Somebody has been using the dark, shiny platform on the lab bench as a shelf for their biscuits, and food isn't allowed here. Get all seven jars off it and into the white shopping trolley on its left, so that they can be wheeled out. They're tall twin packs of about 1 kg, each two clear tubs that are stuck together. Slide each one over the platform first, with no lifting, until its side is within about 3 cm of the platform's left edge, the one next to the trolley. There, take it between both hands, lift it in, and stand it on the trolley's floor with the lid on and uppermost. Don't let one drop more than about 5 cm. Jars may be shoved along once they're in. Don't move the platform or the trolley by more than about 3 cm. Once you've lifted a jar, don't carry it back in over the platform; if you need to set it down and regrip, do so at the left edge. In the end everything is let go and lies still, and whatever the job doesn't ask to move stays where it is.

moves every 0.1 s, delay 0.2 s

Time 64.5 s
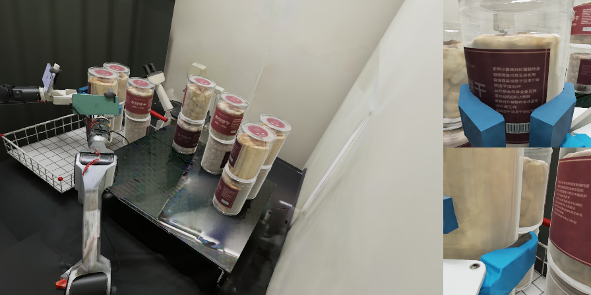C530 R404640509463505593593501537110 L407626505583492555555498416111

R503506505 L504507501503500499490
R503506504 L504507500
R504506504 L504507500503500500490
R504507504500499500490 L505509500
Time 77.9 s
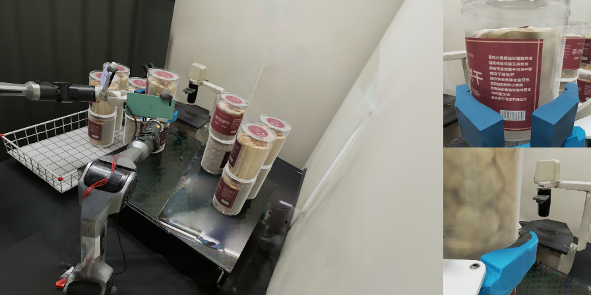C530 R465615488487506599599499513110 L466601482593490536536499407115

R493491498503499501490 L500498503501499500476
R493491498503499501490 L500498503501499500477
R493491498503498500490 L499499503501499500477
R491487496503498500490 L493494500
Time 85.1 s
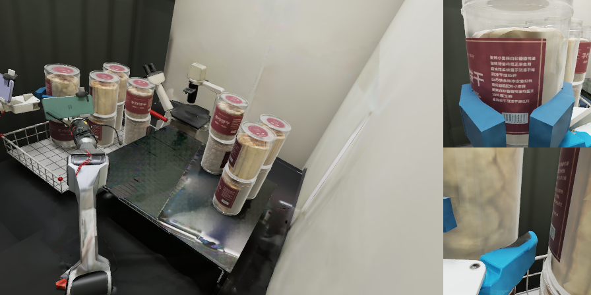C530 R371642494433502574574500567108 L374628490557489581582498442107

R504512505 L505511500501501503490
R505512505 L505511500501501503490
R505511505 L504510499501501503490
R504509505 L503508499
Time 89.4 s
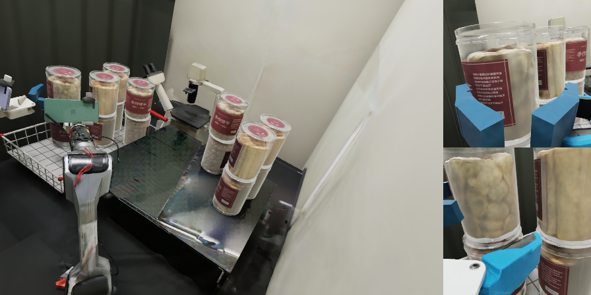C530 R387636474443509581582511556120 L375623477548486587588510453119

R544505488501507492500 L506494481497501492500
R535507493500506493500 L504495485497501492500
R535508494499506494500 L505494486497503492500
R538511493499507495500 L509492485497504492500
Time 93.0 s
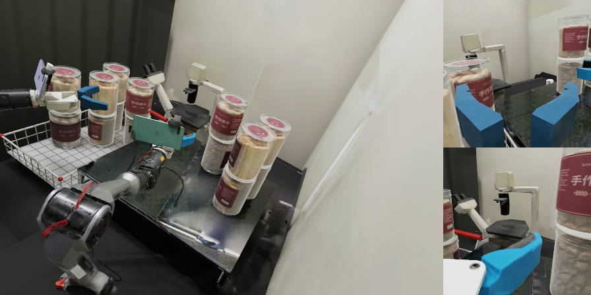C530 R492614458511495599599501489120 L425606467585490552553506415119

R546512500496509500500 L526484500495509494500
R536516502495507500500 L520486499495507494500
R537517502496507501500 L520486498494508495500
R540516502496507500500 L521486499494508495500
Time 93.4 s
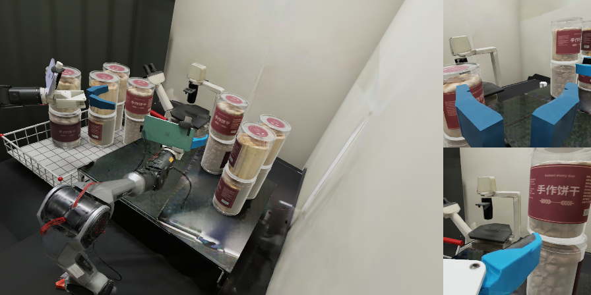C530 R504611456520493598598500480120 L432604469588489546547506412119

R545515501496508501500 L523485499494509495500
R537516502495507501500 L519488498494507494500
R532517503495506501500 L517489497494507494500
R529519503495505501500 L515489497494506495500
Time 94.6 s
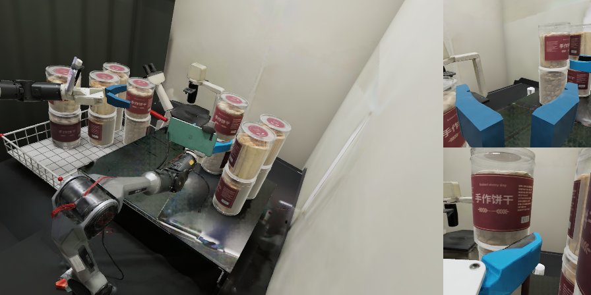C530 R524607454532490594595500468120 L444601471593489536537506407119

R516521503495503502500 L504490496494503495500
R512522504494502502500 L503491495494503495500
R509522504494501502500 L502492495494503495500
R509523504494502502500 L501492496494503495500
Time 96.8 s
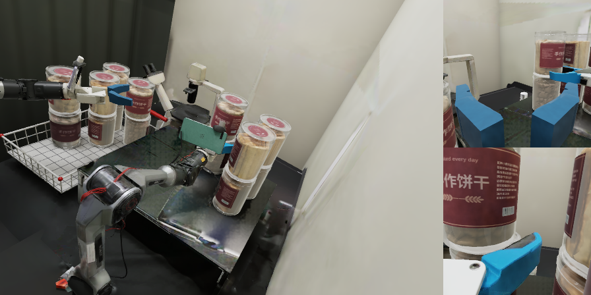C530 R535613468535495594594499465120 L445599470593487534534499406119

R503497519
R500497511
R498496506
R497496503500499501466
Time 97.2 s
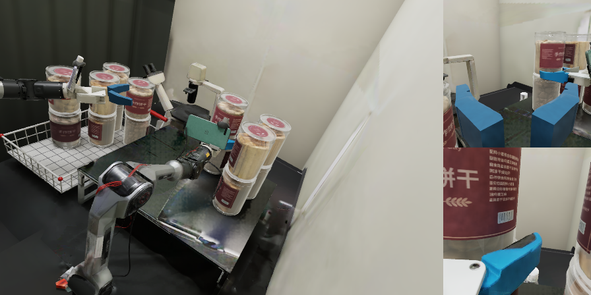C530 R537614475535495593594499465120 L445599470593487534534499406119

R497496502501499501466
R498496502501499501479
R498496501501499501479
R498496501501499501479
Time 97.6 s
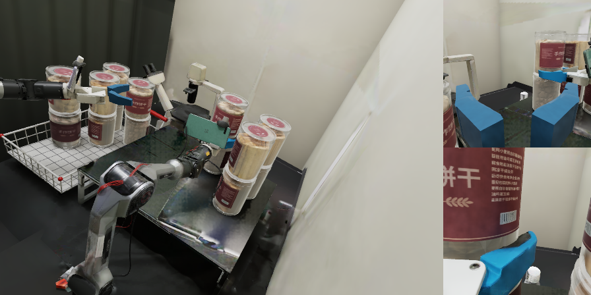C530 R536614475535496594594499465107 L445599470593487534534499406120

R494495502
R490494503502498502490
R479493505502495502490
R469491508502493503490
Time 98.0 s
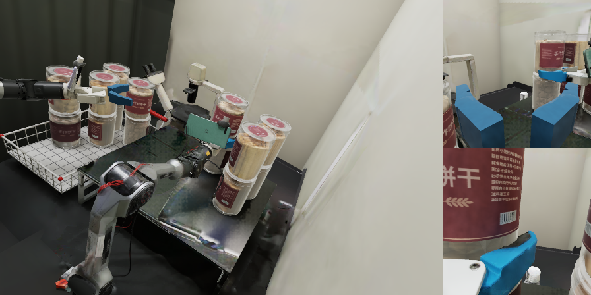C530 R536614475535496594594499465107 L445599470593487534534499406120

R455491510502489504490
R443492513502487504490
R440492513503486504490
R437492512503486503490
R437491510504486503490
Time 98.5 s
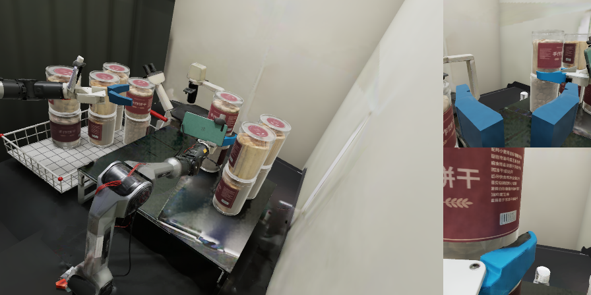C530 R527614478527498596596499473107 L445599470593487534534499406120

R440491508504486503490
R438490506504486503490
R436491505503485503490
R437491504503486503490
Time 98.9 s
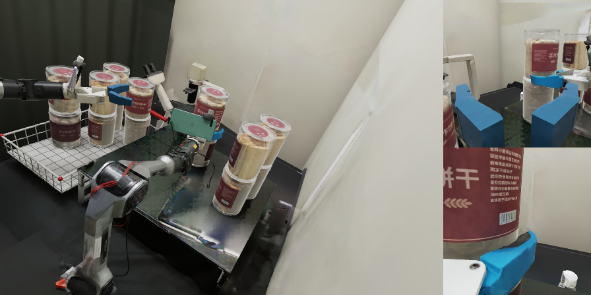C530 R512614480516498599599500484107 L445599470593487534534499406120

R435490502504486503490 L500501500500500501500
R434490501504486503490 L500502500500500502500
R438490500504487503490 L501502500499499503500
R438490498503487503490 L505500500500499502500
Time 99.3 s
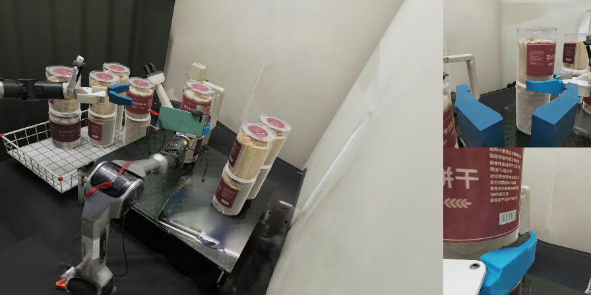C530 R499614481506498600600500494107 L445599470593487534535499406120

R437490496503487503490 L508497501502500500500
R438491495503487503490 L510495501503500498500
R438490493503487503490 L514496504
R437489491503487502490 L519498506
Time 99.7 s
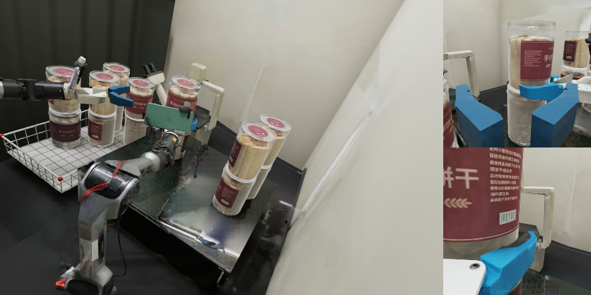C530 R485614481497498600600500503107 L447599470593488535535499406120

R442490491503489502490 L519499507
R445489490504489502490 L520500508
R447488489504490501490 L522500509
R456488489504492501490 L522501509
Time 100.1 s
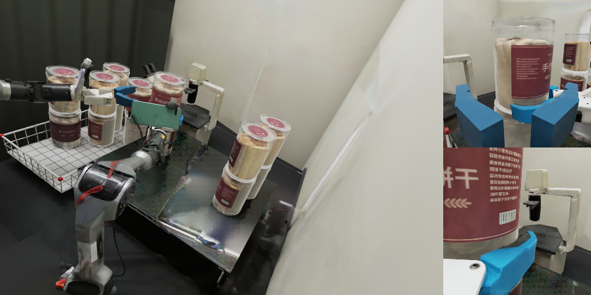C530 R469614480486498599599500514107 L453599471593487535535499406120

R464488490503493501490 L522501508
R474488492503495501490 L519501507
R482488493503496501490 L517501506
R485488494503497501490 L511501505
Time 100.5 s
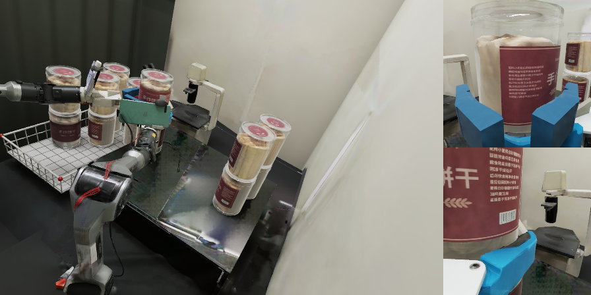C530 R462614479482498598598499518107 L459599473593487535535499406120

R486488494503497502490 L507500503
R486488494503497501490 L504500503
R486488494504497501490 L503499502
R487488495503497501490 L502499502501500500465
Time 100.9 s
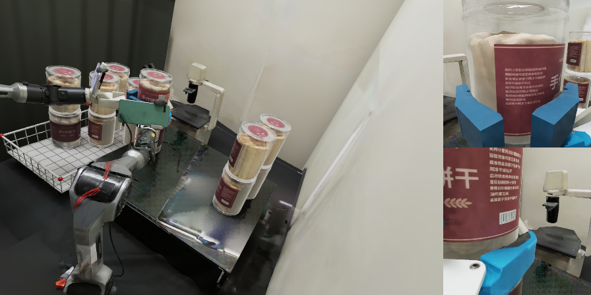C530 R461614478482499598598499518107 L462600474593487535535499406120

R491488496503497501490 L502500502501500500465
R493489498503498501490 L502499501501500500473
R494489498503498501490 L502499501501500500473
R493489498503498501490 L502499501501500500473
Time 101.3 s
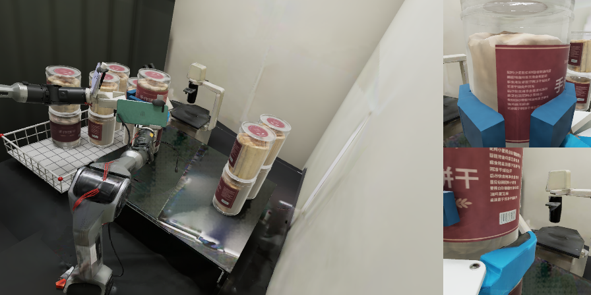C530 R461614478482499598598500518107 L462600474593487535535499407112

R492486497503498501490 L495495497
R492483496503498501490 L490491495
R491481495503498501490 L486489494
R492480495504498501490 L484487493
R494479496504498501490 L485485492
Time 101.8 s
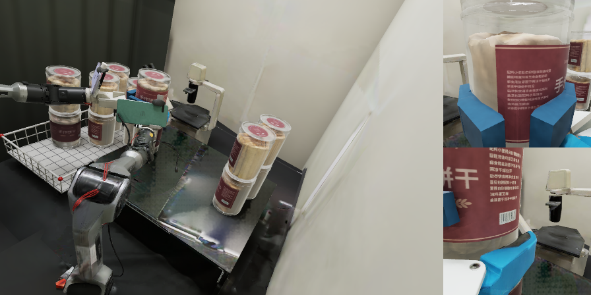C530 R460614477481499598598501519107 L461600474593488536536499407112

R496479497505498500490 L488485492
R497473496505498501490 L491478491
R498467494505499501490 L494472490502500498490
R499468494505499501490 L494472490503500498490
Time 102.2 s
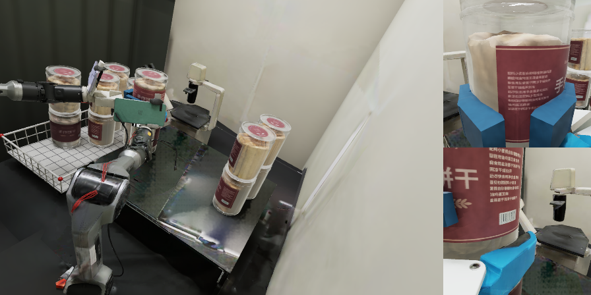C530 R458614477480500598598500520107 L459600473593490536536498407112

R499469495506499500490 L494474492504500497490
R499469496507499500490 L493474493505500497490
R500469497508499499490 L494474493505500497490
R500469497508499499490 L494474493505500497490
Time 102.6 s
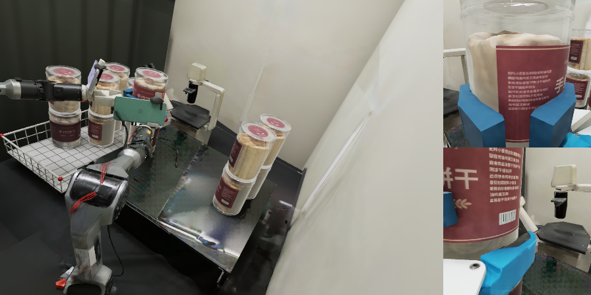C530 R458614476479503598598502520107 L459599473593492537536496407111

R500469497508499499490 L493474493505500497490
R500470497508500499490 L494476493505500497490
R500473497507500499490 L495478494504501497490
R501479498506500499490 L496484495503501497490
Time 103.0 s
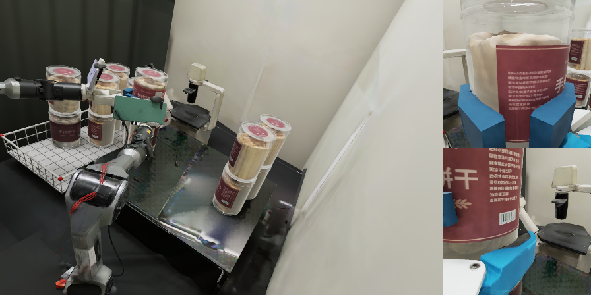C530 R457612476479501598598502521107 L458597473592491537537497407111

R502487499504500500490 L498491496
R502493499 L499497497
R502497500
R502498500 L501501499
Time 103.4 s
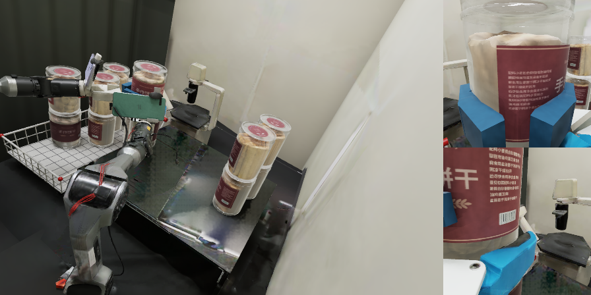C530 R456607476478497598598500522107 L457593472592488537537501407111

R502498500 L501501498
R502499500 L502502498
L502502498
L501502499
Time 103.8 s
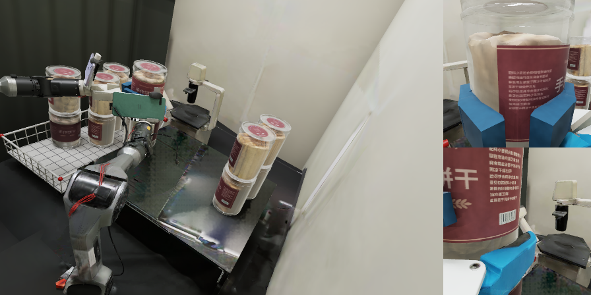C530 R456607476478497597598500522107 L457593471592488536537501407111

L501503500
L501503500
L501503500
L501503500
L501502500
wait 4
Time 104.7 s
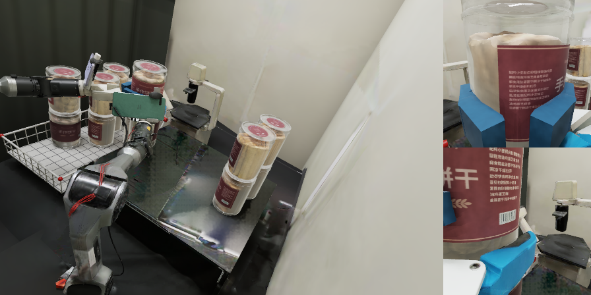C530 R456607476478497597598500522107 L457593472592487536537500407110

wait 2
R497497499 L498498499
R494494499 L495496499500499500490
R481492499500497500490 L483494498500497500490
R470490498500495500490 L472492498501495501490
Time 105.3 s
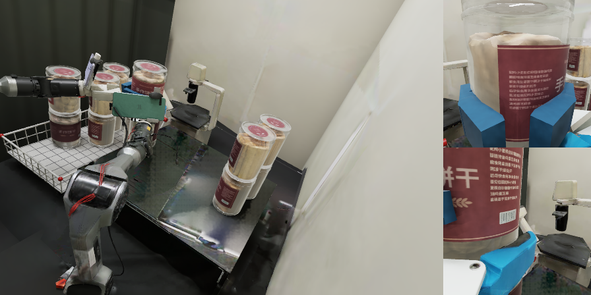C530 R456607476478497597598499522107 L456593472592487537537499407110

R459491500500493501490 L461494499502493501490
R454493501500493501490 L456496500502493501490
R458496502500494501490 L461499500503493502490
R459501504500494501490 L462504502502493502490
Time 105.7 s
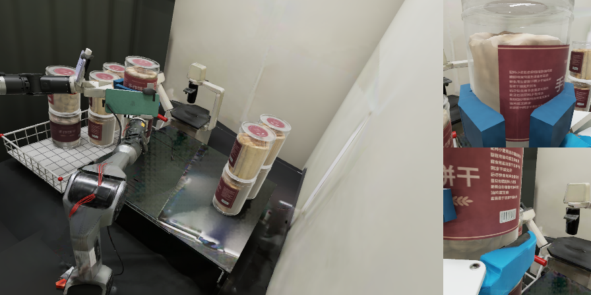C530 R444604475471496596596499529106 L445590471589487543543497410110

R457505505499493500490 L461508503503492502490
R460507505499494500490 L463509504502493502490
R459510505499493500490 L463513503503493503490
R459513505500493500490 L462515503503492503490
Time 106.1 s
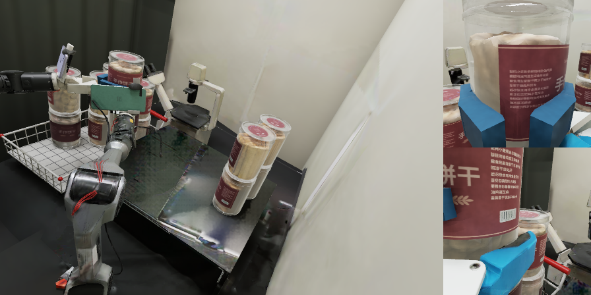C530 R432606476465496594594500535106 L433591472586487548548497413110

R462513504500493500490 L465515502503493503490
R466520503501494500490 L470522501504493503490
R470526502501494499490 L474528500504494502490
R476525501501495499490 L479528499504494502490
